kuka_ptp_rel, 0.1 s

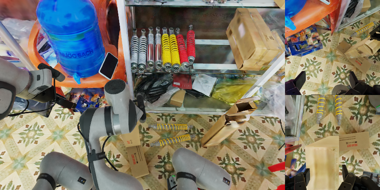R joints -32 -80 52 -132 54 74 88, 222 37 383, 7 -3 -100, -99 -13 -7, 64. L joints -25 -67 19 -136 4 87 18, 254 284 539, 22 -30 -93, -55 -82 13, 89. Camera -119 -43 1143, 56 0 -83, -1 -100 -1

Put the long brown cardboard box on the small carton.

R: PTP_REL {A1 -0.03, A2 0.27, A3 -0.32, A4 0.32, A5 -0.22, A6 -0.24, A7 0.11}
R: GRIP(89.2)
L: GRIP(88.7)
